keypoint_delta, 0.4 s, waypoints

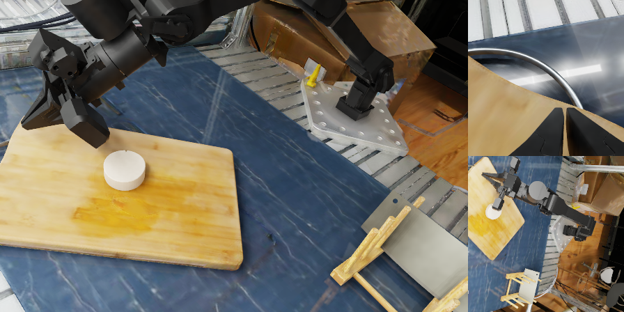R -189 369 454, -66 67 -34, -50 -5 87, 2. Camera 427, 17 61 78, 96 -27 0

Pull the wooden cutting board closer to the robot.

R462503544490495507491497517
